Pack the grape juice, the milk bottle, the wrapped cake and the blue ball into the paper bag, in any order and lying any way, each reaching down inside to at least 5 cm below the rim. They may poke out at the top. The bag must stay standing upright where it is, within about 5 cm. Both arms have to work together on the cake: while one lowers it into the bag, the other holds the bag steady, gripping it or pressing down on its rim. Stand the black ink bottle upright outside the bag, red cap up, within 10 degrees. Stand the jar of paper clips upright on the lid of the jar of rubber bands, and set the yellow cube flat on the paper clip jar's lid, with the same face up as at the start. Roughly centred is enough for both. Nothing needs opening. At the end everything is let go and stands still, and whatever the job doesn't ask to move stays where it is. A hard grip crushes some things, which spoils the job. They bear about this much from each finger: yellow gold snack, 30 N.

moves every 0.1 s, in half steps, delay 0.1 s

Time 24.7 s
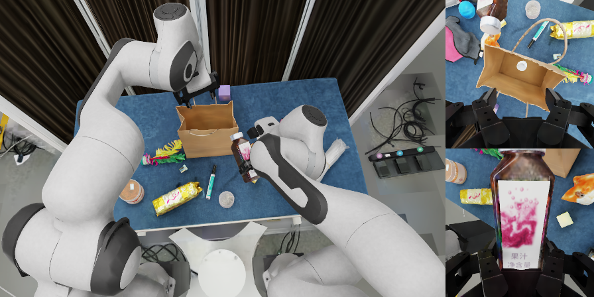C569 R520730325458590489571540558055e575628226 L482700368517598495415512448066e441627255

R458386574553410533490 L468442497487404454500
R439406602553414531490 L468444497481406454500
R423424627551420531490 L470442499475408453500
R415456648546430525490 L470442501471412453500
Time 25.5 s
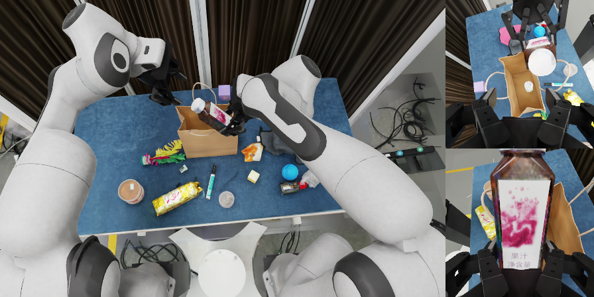C569 R496713359439579495500507600055e567626252 L470684366554584504494509401066e434625244

R472490580516478506490 L494468499481466474500
R493482546508488505490 L502478502488478481500
R508474521502494504490 L506484503493488485500
R518472506 L508486505499494488500
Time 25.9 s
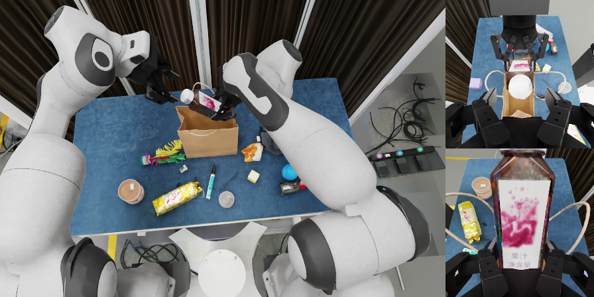C569 R491716369440579495491500600055e555627262 L468681366559580505508501400066e433625243

R518472498497500506490 L508488503499496490500
R519474496497500506490 L508488505501496490500
R519476496 L506488505501496490500
R517478496 L504490504501498492500
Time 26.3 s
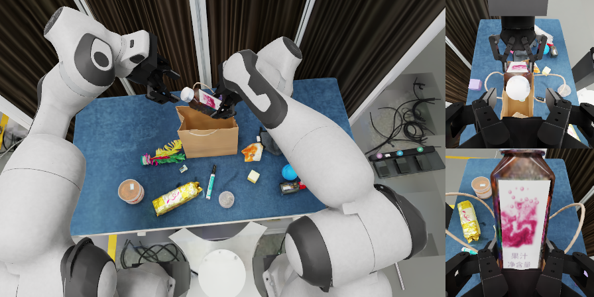C569 R492714370439579494490500600055e554627262 L469681366561579505509500400066e433625243

R511480495 L500492502
R505486492 L500496500
R499492492
R499500494
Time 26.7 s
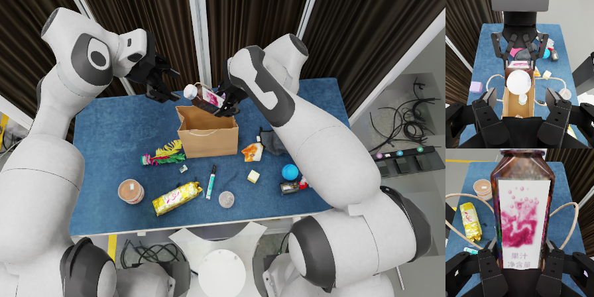C569 R493711370437578494490500600055e556627262 L469680367563577506510500400066e433625243

R499504494
R498508496
R498508496
R498504498
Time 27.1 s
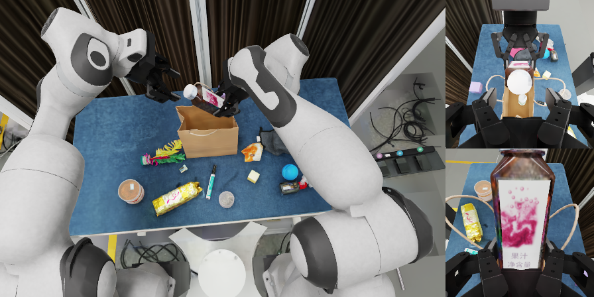C569 R493712369437578493490501600055e556627261 L469680366563577506510500400066e433625243

hold
hold
hold
L516518502
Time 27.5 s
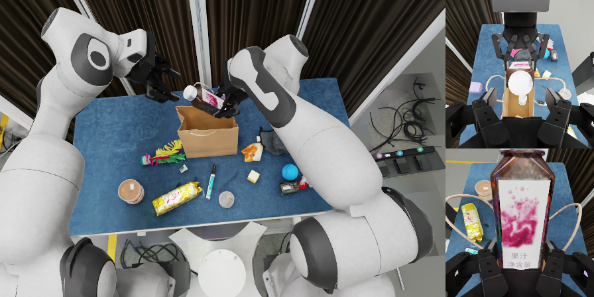C569 R493712369437578493490501600055e556627261 L469680366563577506509500400066e433625243

L530536503
L542550504
L551558509
L547552513
L541544514
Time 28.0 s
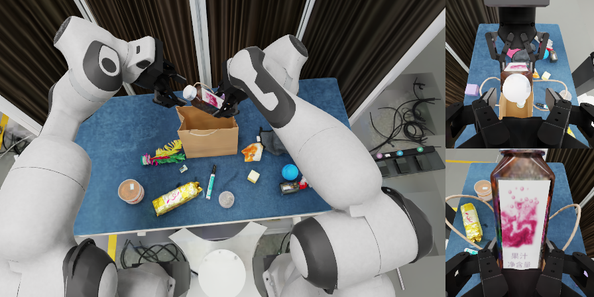C569 R493712369437578494490500600055e556627261 L475687365563577505508499400066e434625243

L526530517
L516518518
L508510519
L508508519
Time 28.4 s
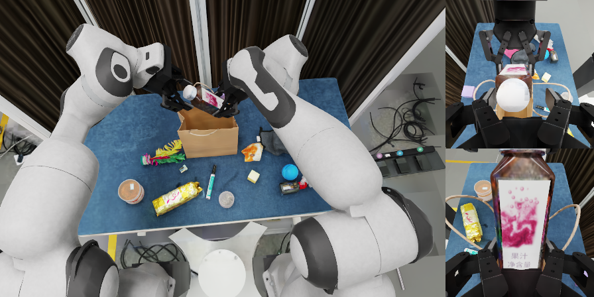C569 R493712369437578494490500600055e556627261 L477690365563577505508499400066e434625243

L508506519502498502460
L508506517502498502460
L507504513500500502460
L505500509500500500460
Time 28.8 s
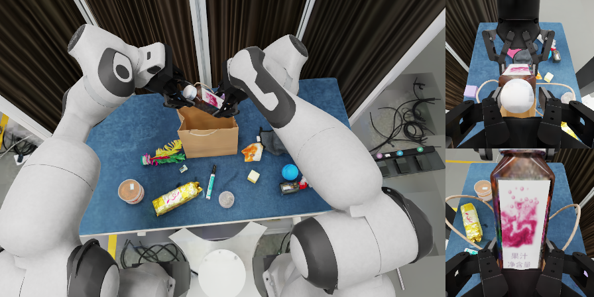C569 R493712369437578494491501600055e556627261 L477690367563578507510501401038e434625243

L506498501498502500461
R500496502 L506498501498502500461
R500496502 L504498500498502500461
R498496502 L504498498
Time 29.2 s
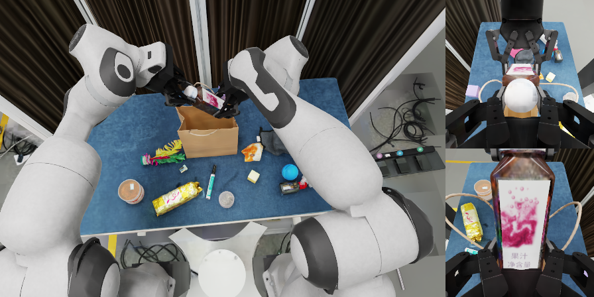C569 R493712369437578494491501600055e556627261 L478690367563578507510501400039e434625244

R498496500500500500527
R498496500500500500527
R514476501500500500527
R532458503500500498521
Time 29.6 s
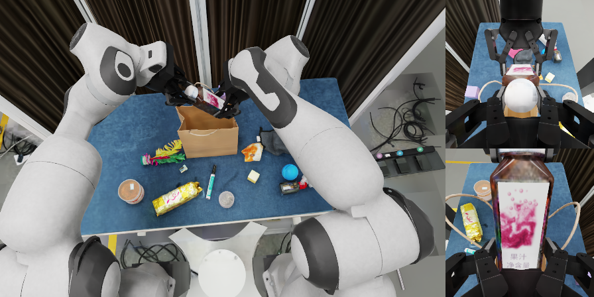C569 R493710369437577495491500600073e557626260 L479691367563578505508500400039e435625245

R568432505498498498509 L494492501
R598412504 L490486503
R633424495498498480500 L492484503511508509490
R658444488500500462500 L492484501518518516490
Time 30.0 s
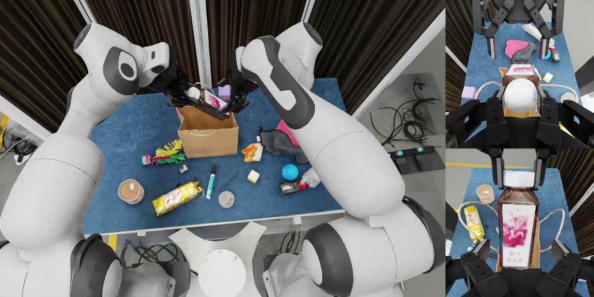C569 R503697370438578495491499600082e563626256 L479691367563578505508500400039e435625245

R665486474501500446500 L494486499529540531490
R660516464502500436500 L498488498538558542490
R649538459501500432500 L504488498539572548490
R641550456501500430500 L506486499539578550490
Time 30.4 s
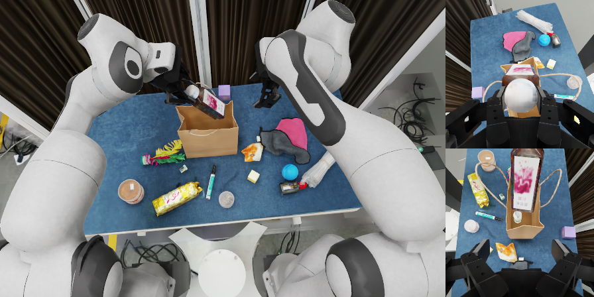C569 R528692368464593499492497600082e570625250 L479690367550586504483515403039e436625246

R623552456498498438500 L504488500533584552490
R611550459497498445500 L501490506529586551490
R586544466496498459500 L499492510523588553490
R569540471497500470500 L501494514519590552490
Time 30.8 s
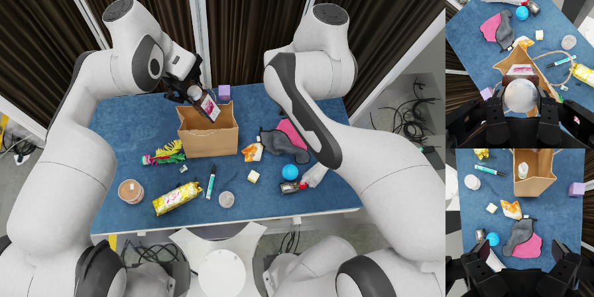C569 R544695364492600502491497600082e572625245 L480687366529596503440520422039e438626247

R545534476496500481500 L500494516513592552490
R530532481495498489500 L502492516507592551490
R520530484495498493500 L500490516501592548490
R515528487495498493500 L500488518497590548490
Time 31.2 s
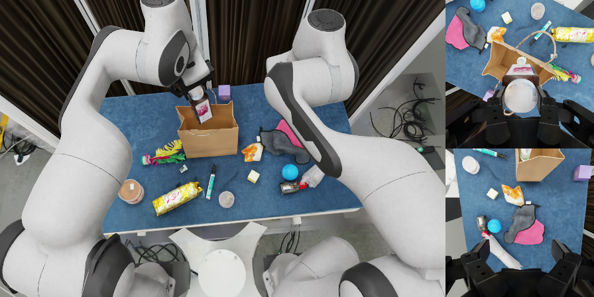C569 R548696362498600503492497600082e573625243 L481686366505600500409504459039e441627252

R515528487494498495500 L498530518496570538490
R515528487494498495500 L498572520497550528490
R513526489494498495500 L492614515498528520490
R509518493 L485640513500518516490
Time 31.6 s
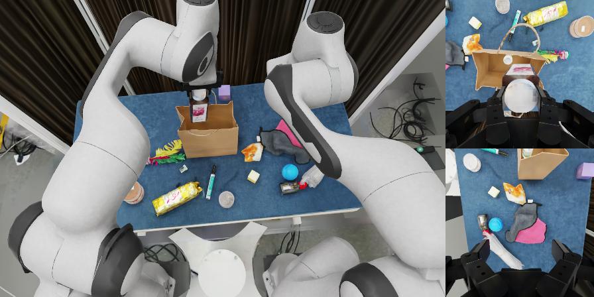C569 R549698361500600501491499600082e573625243 L483692367490600498401490486039e444629258

R504508498 L481652506501512512490
L480654498503510512490
R502498504 L478648496503508512490
R502498504 L479644494505506515490
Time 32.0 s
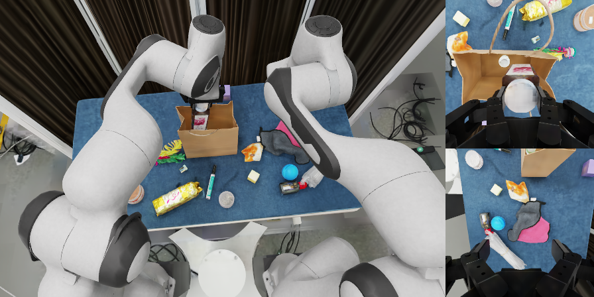C569 R549700360500600500491500600082e573625243 L482716369487599496401486490039e445630262

R502498504 L478642496505504515490
R502498504 L480642496506504517490
R502498504 L484630496507504513490
R502498504 L488616497507504511490
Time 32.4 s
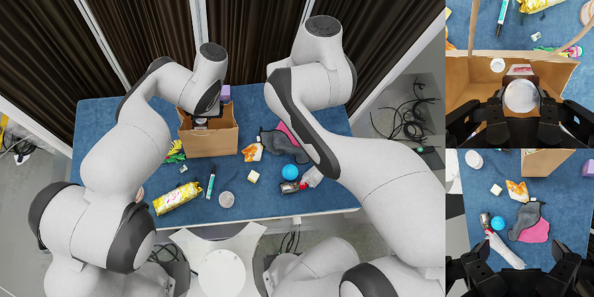C569 R549700360500600500491500600082e573625243 L480737369481598497402481490039e447633267

R502498504 L490596499507504507490
R500498504 L490580499508504503490
R500498504 L492564499508504501490
L490554499508504501490
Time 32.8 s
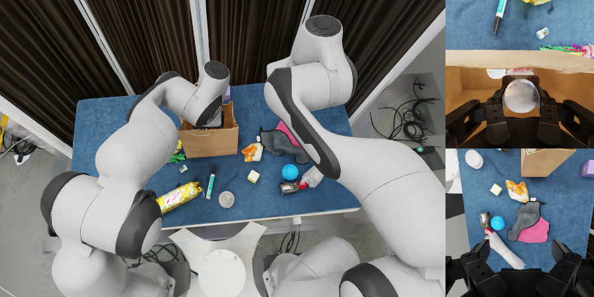C569 R549699360500600500490500600082e573625243 L481751369482598498402481490039e448635272

L486534499508504503490
L484518498508504503490
L484506498506504505490
L484502498506504505490
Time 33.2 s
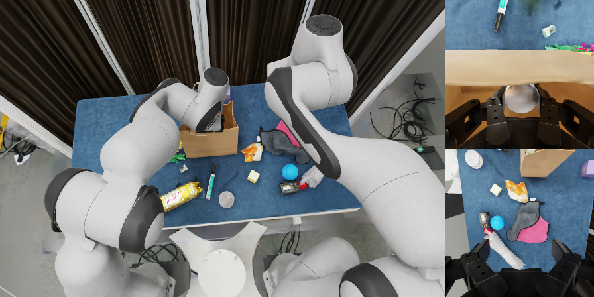C569 R549699360500600500490500600082e573625243 L481755369482598499402482490039e449636274

L484500498506504505514
L486498499506504505514
L488498495504502502514
L491498493504500502508
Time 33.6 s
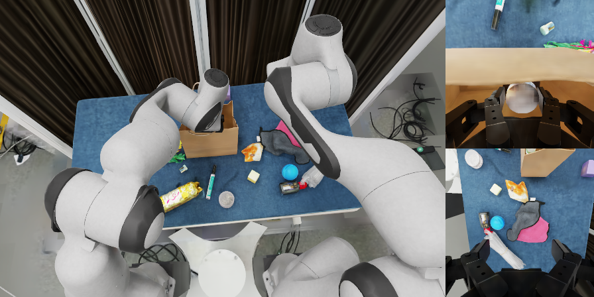C569 R549699361501600500490500600082e573625243 L480755370481598501402481491052e448636274

L495476489
L501456488
L505424488
L510398485
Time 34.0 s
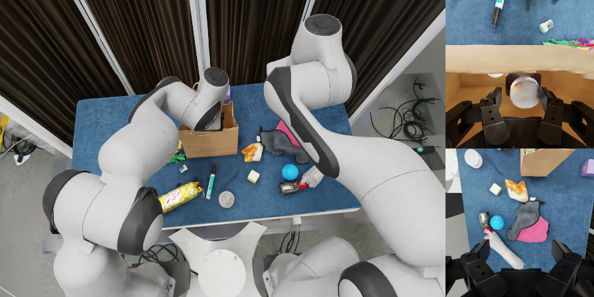C569 R550699361501600500490500600082e573625243 L480751371481598502402481490052e448635271

L516366485
L522346486
L525342488
L527348487494504495500
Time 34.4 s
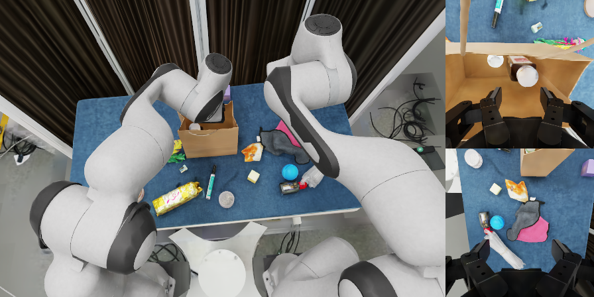C569 R550699361501600500490500600082e573625243 L481729371478598505403479488052e446631264

L527374489492504495500
L525398488490504495500
L523430490490504495500
L523454490490504495500
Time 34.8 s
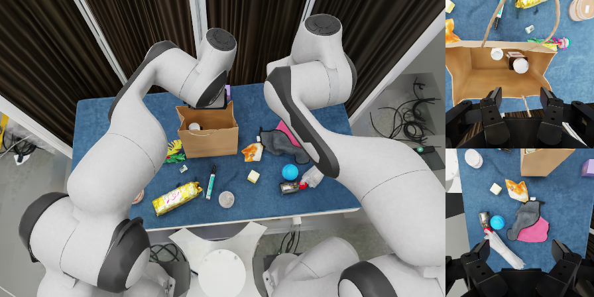C569 R550699361501600500490500600082e573625243 L482710370478597505403479488052e445629260

L521478490490504495500
L519494488490504495500
L517504488490504495500
L517506488490506495500
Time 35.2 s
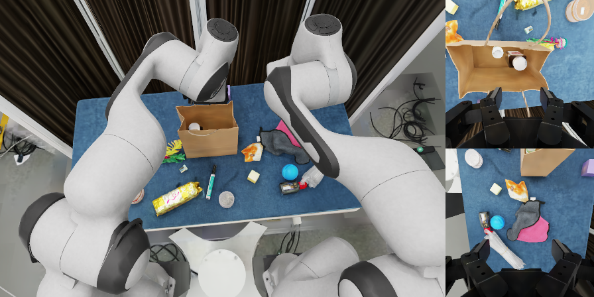C569 R550699361501600500490500600082e573625243 L483707371478597505403479488052e445629259

L517506490490506495500
L517506490490504495500
L515506493492504495500
L510504499
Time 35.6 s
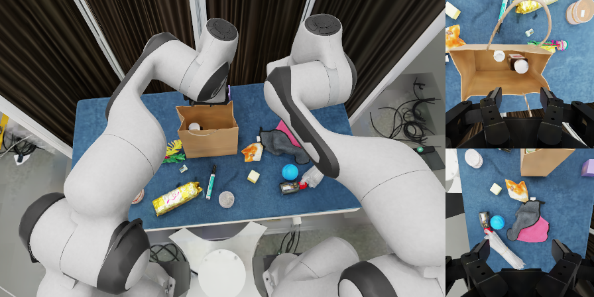C569 R550699361501600500490500600082e573625243 L484707369480598502402480490052e446629260

L506504503
L504502504
L502502502
hold
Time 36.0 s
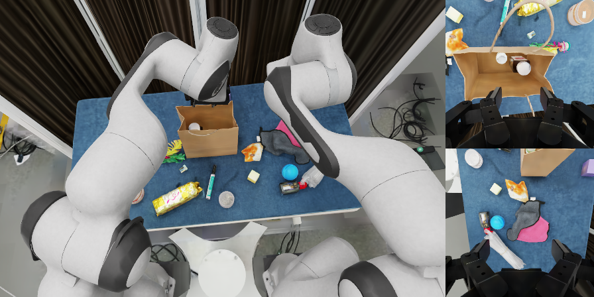C569 R550699361501600500490500600082e573625243 L485708369481598501402481491052e446630260

hold
hold
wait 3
L480498476504486498531
L464498454506472497531
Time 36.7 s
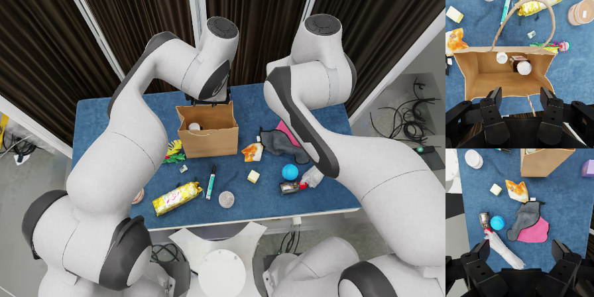C569 R549699361501600500490500600082e573625243 L485708369481598501402481491054e445629259

L430498413511446495529
L398500375515428493516
L375500347517414492505
L364504332521406490500
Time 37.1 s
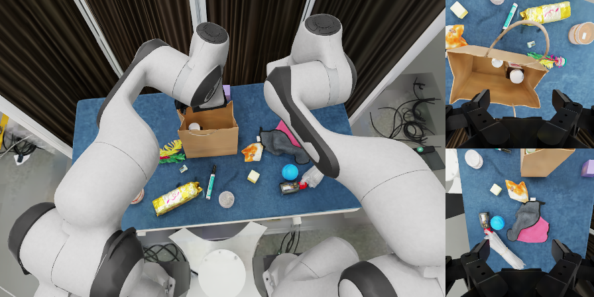C569 R549699361501600500490500600082e573625243 L476707359483598498409483462083e442627249

L371524326521400488500
L383544329521396488500
L407578344521394488500
L426604360519392490500
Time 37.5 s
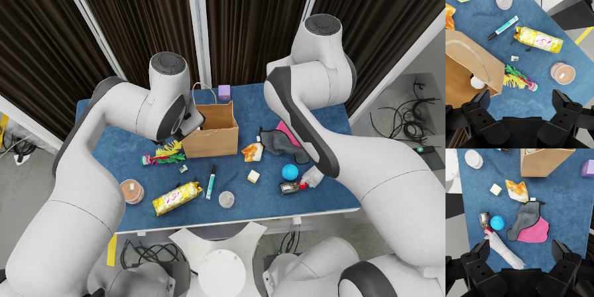C569 R549699361501600500490500600082e573625243 L460709337489599497439491421083e435625226

L454638383517392490500
L474660399515392491500
L494678417513396493500
L505686430511398495500
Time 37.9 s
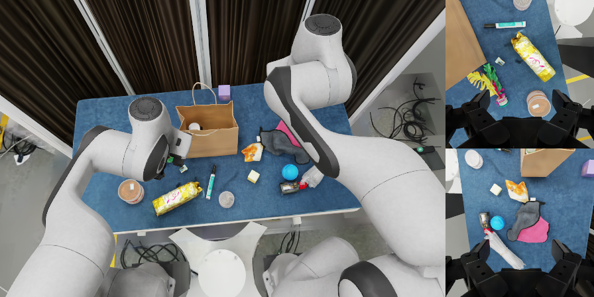C569 R549699361501600500490500600082e573625243 L456729322496600498489497401083e435627214

L510684441509404495500
L509682449507408495500
L504664462502430496500
L501648472500448498500
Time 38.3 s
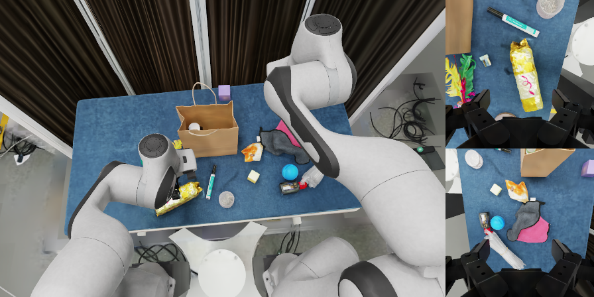C569 R549699361501600500490500600082e573625243 L460754314499600500534501406083e438626219

L496616483500468500500
L495590491500480500500
L494556495500490500500
L492532495502494500500
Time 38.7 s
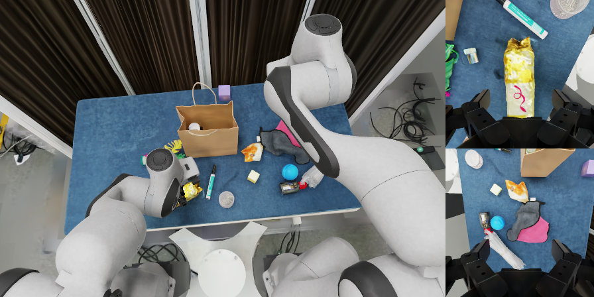C569 R549699361501600500490500600082e573625243 L460769312500600499544499410083e441625231

L492514497
L494506499504496500500
L494504499504496500500
L494504497
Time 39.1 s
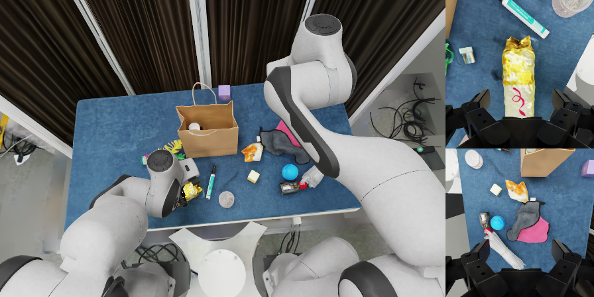C569 R549699361501600500490500600082e573625243 L460770312500600499545499411083e441625235

L494504495
L495506493
L495506491
L497504494
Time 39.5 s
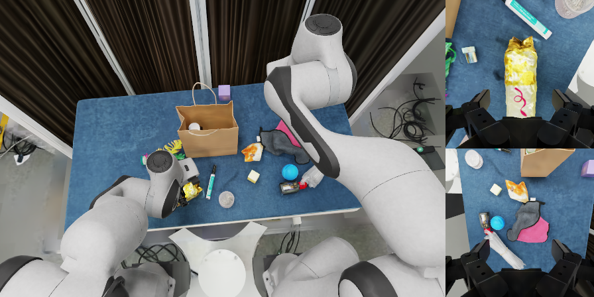C569 R549699361501600500490500600082e573625243 L459770313500600500546500411083e441625235

L498502496
hold
hold
hold
